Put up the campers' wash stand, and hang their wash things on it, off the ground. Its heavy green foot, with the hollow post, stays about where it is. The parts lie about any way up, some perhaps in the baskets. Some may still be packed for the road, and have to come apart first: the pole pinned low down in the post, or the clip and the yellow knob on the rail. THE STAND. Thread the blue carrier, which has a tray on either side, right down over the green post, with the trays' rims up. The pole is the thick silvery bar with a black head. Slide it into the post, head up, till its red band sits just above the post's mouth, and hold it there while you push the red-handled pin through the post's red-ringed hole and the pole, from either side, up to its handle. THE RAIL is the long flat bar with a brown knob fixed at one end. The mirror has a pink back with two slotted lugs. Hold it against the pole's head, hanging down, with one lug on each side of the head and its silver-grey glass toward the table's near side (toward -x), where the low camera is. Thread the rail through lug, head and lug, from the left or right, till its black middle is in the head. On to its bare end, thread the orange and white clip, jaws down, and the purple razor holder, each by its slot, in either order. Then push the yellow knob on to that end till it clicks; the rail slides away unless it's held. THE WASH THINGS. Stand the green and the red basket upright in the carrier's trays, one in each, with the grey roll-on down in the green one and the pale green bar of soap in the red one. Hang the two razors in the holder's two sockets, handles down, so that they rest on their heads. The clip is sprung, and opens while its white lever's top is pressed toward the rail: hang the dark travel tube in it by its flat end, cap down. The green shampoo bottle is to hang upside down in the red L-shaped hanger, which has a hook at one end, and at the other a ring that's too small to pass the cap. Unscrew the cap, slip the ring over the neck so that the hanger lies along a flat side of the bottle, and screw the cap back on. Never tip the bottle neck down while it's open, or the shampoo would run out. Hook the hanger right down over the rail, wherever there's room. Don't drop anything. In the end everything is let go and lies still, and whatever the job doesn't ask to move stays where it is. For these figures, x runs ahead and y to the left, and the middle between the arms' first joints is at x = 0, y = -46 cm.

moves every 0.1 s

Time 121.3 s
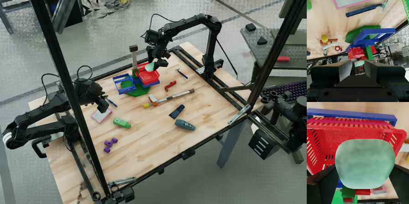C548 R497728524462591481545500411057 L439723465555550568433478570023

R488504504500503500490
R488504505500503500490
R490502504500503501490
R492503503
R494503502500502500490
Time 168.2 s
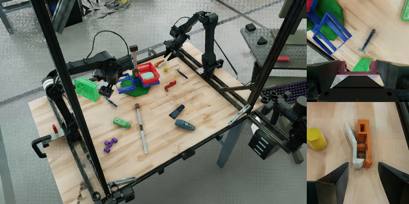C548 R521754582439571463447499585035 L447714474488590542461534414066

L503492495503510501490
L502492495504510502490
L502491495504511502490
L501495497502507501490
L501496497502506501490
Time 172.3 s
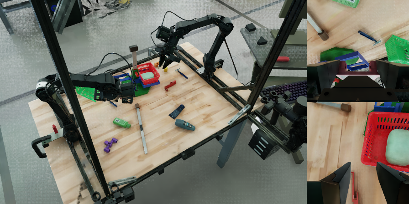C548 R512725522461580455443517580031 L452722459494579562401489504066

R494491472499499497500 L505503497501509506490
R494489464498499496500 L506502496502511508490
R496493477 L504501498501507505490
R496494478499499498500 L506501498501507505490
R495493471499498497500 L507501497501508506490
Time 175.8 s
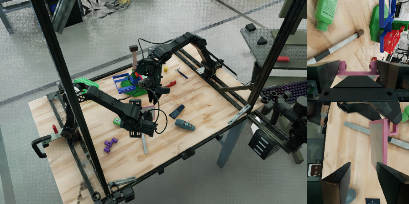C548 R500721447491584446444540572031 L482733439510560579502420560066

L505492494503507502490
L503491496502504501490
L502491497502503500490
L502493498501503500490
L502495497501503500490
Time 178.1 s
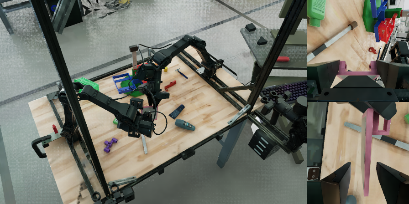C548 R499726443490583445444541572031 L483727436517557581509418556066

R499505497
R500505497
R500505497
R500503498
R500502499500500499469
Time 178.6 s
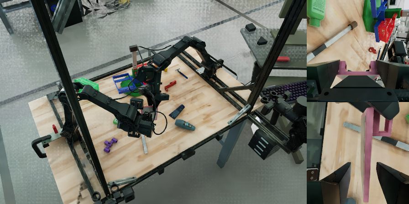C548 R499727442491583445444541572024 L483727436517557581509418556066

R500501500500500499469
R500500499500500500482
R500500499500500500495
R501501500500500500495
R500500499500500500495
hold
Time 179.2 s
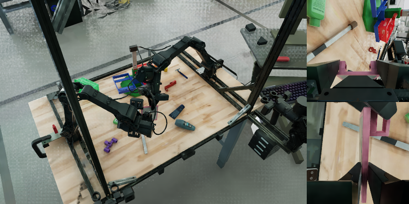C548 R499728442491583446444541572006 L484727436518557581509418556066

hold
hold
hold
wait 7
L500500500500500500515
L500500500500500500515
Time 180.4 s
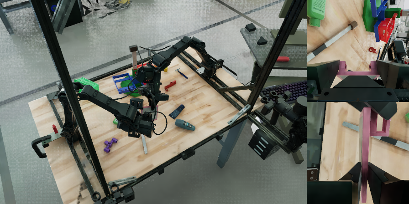C548 R499728442491583446444541572006 L483727436517557581509418556072

L500500500500501500513
R499501502
R499500502
hold
hold
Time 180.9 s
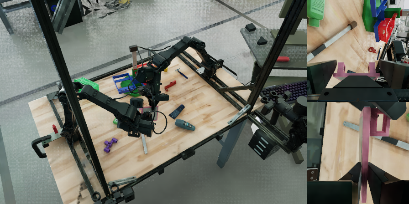C548 R499728442491583446444541572006 L483727436518557580509418556079

L498495490
L496488481
L494484477
L494484478
L497491486
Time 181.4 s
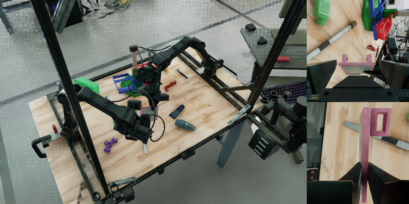C548 R499728442491583446444541572006 L481721427518556581509417556079

L499498495
hold
hold
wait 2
R510499512501501501495 L501504500497503502500
R520499522 L502507500494508504500
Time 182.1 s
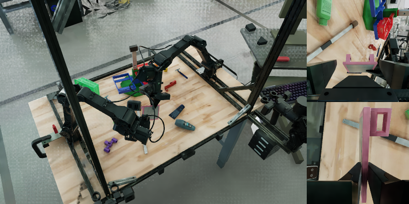C548 R502728445491584446444540573006 L482722427519559579512419557079

R516499518 L502506501495507504500
R516500518502500501495 L502505500495507503491
R520499524503501502495 L501507500494507503491
R525498528502501502495 L502509500493510505494
R516499518 L501506500496506503500
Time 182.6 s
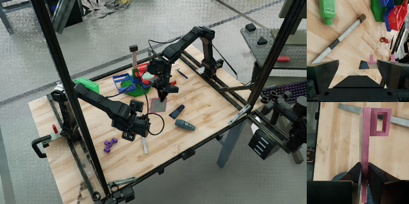C548 R511726455488585449444537574006 L482725427525567570525426563071

R516499518502500502495 L501506500496506503493
R520499523502501502495 L501507501495508504493
R524499528503501502495 L502508501494510505500
R516499518 L502505500496507503500
R517498518502501501495 L501506500495506503494
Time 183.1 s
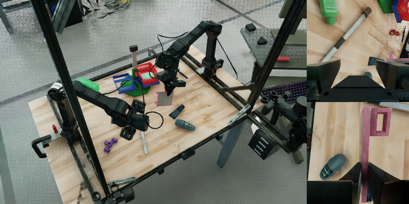C548 R520725466485586451444533576006 L483728427529575560537434565063

R521498523 L501507500494508504494
R525499528502501502495 L502509499493510505500
R516499519 L501506500496507503500
R515499519502500501495 L501505500496506503494
R519498524503501502495 L501507501494508504494
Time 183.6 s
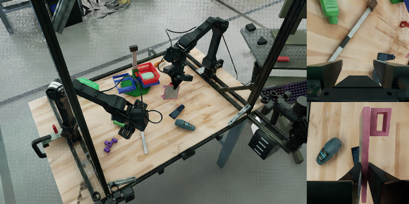C548 R530723477482587454444530577006 L483732427531582549550443565056

R525498528503501502495 L502508501493510505500
R516499518 L501505500496507503500
R516499519502500501495 L501505500496506503493
R521498523502501501495 L501507500494508504493
R525499528502501501495 L501508500493510504500
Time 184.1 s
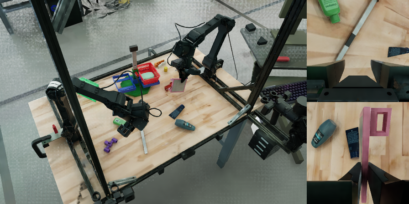C548 R540722489479588457445525579006 L484735427531589535563454563047

R515499519 L502505499496507503500
R515499519502501501495 L501507500495508504494
R519498522502501502495 L502509500492511505494
R517499518 L501509500493510505500
R507500508 L502509499493511505495
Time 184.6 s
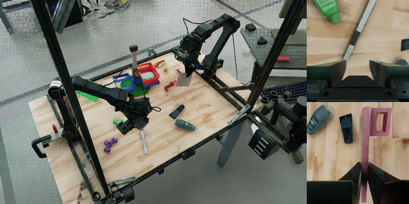C548 R548721498477588460445522581006 L484739427528594520575465557041

R502500502 L503510499491513505495
L502513500489515507500
L502513500489515507500
L501513500489515508500
L501512500490515507500
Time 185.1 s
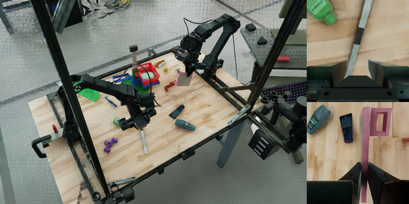C548 R548721499477588459445523581006 L484745427518598496590485541037

L502507500494510504500
L502506500495508503500
L501506499494508504500
L501506500494508504500
L501505500496506503500
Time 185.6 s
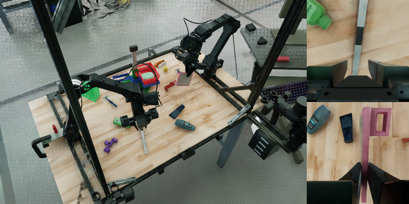C548 R548721499477588459445523581006 L485748427510598484596494528037

L501505501496505503500
L501505501496506503500
L501505501496506502500
L500504500497505502500
L500502499498503501500
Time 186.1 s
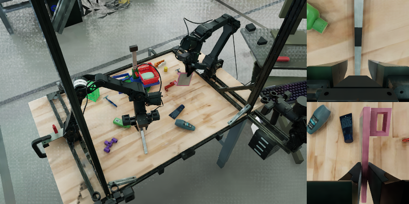C548 R548721499477588459445523581006 L485750427505597477598500520037

hold
hold
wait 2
L501509499
L501518496
L501521495500501500500
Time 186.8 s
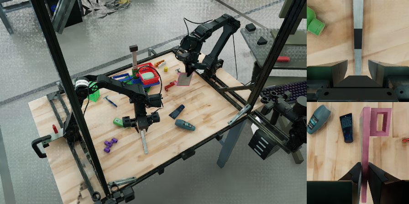C548 R548721499477588459445523581006 L485754426505597477598500519037

L501520495
L500511498500500500463
L500504499500500500463
L499500500500500500476
L500499500500500500487
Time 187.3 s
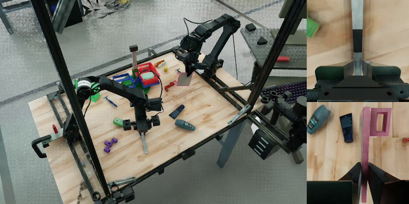C548 R548721499477588459445523581006 L485759425504597477598500518014

L500500500500500500487
L501499500500500500487
L500489500
L500477500
L499471500
L499471500
L500482500
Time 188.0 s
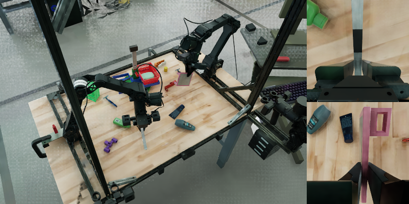C548 R548721499477588459445523581006 L485748425504597477598501519014

L500493500
hold
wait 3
L496495507504497497490
L491490514508493495490
L486486521511490494490
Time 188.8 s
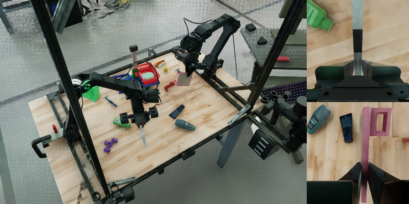C548 R548721499477588459445523581006 L483745429509598484597495524014

L485483525513488493490
L484481527514487492490
L483482527514487492490
L484482527514487492490
L484482527514487492490
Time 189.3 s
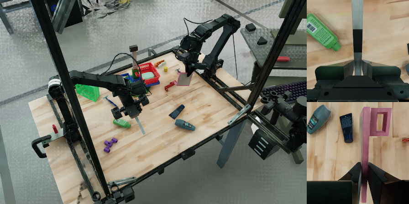C548 R548721499477588459445523581006 L476737440522597508589476539014

L483482527514487492490
L483482527514487492490
L483481527514487492490
L482481527515486492490
R489491502499500505495 L483481526514487492490
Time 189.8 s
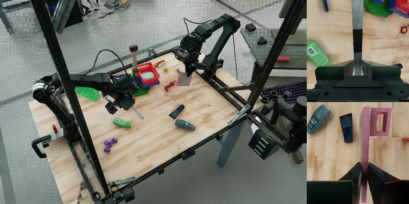C548 R548720499476588459445522581006 L467727455531586540572451549014

R479482505497501510495 L483481526514487492490
R472477507495502513495 L484482524513488493490
R470476508494502514495 L485485522512489494490
R475480507495501512495 L489487517509492495490
R475481506495501512495 L489487517509492495490
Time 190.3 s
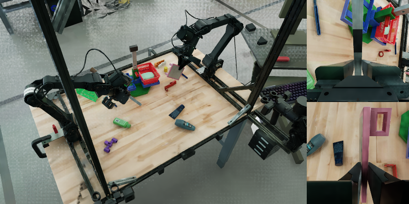C548 R534710502458578453443517580006 L461719466530572562557434549014

R472480507494502513495 L487485519510490494490
R475483507495502511495 L488488517509491495490
R474484506495501512495 L488487517510492495490
R471482507494501514495 L487485519511491494490
R476486507495501511495 L488487516509492495490
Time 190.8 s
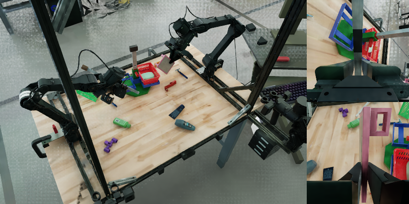C548 R520701505441561447442513580006 L455712475526557578543421544014

R475488506495501511495 L488488517509491495490
R470487507494502513495 L486485520511490494490
R476489506495501511495 L488487516509492495490
R476490507495501512495 L488487516509492495490
R471490508494501514495 L486485519511490494490
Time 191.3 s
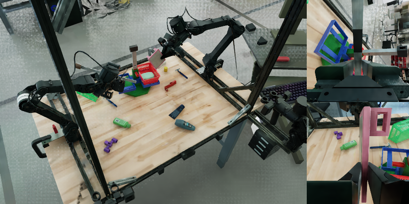C548 R507696509429543444441509581006 L450706484518542589529411536014

R476493506496502510495 L488488516509492495490
R476493506495502511495 L488487516509492495490
R470492508493502514495 L486484519511490493490
R476494508495501511495 L488488515508492495490
R476495507495501511495 L489488515509492496490
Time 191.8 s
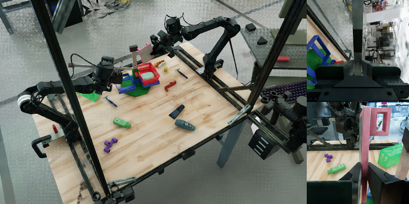C548 R494692512421522443442504582006 L444699492508525596516404524014

R472495507494502513495 L487486518510491494490
R477496507495502511495 L488488515509492495490
R483498505497501508495 L490490513508493496490
R485500504497501507495 L491490513507493496490
R486499504497501506495 L490490513507493496490
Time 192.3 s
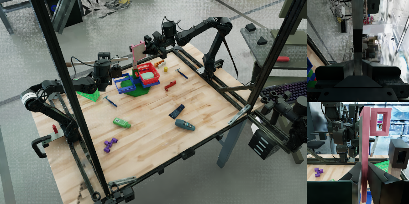C548 R483691514417505444444500583006 L439693500496510599505401511014

R490500503498500505495 L492491510506495497490
R495500502 L496496505503498499490
L496497504502498499490
L497496505503497498490
L497496505503497498490
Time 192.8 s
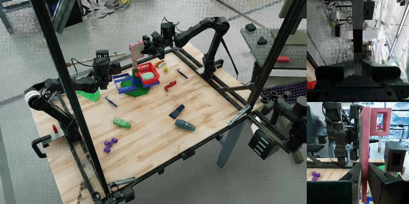C548 R481691515417502444444499583006 L437691503491504599501400504014

L497496504503498499490
L497497504502498499490
L497497504502498499490
L497497503502498499490
L497497503502498499490
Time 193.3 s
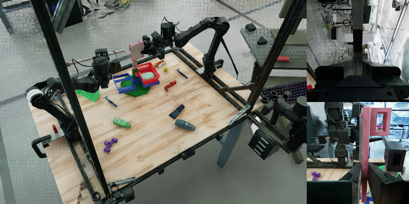C548 R481691515417502444444500583006 L435689505488501599499400501014

L499499502
hold
hold
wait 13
R499507500 L500499499
R498515500 L499500498500501501490
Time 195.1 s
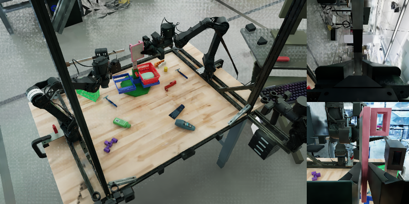C548 R481693515417502444444500583006 L435689506487500599499400500014

R498522501
R499522501499501499495
R499516501
R498512502
R497510505
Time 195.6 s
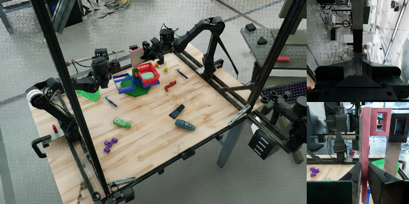C548 R480700515417502445445501583006 L435689505487500599500400500014

R499507504
R498502503
R496499503
R496499502500503501495
R496499501500506501495
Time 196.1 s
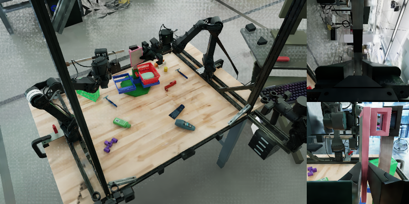C548 R479702517416502447447501585006 L435689505487500599500400500014

R497501500500510500495
R498501501500512499495
R498500502500511500495
R497499503500509500495
R498500504500506500495
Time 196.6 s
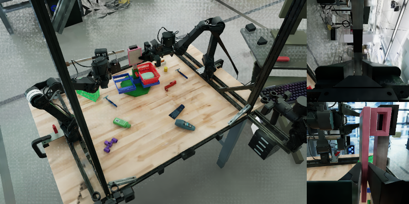C548 R478702518408502462462500592006 L435689505487500599500400500014

R499499504
R499499504
R499499503
R499500504
R499500503
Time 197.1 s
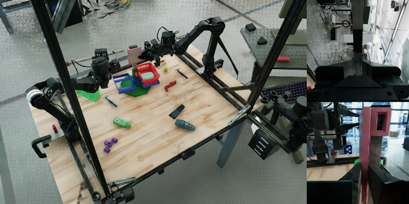C548 R477702520407502463463500593006 L435689505487500599500400500014

hold
hold
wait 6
L503500501
R501499499 L507500502499500500490
L509500504
